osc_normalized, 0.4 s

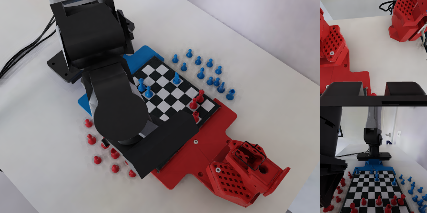R 264 -117 71, 59 -10 -80, -13 -99 2, 5. Camera 377 -208 560, -30 34 -89, 75 66 0

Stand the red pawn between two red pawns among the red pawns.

[-0.020, -0.054, -0.256, 0.046, 0.091, -0.092, 1.00]
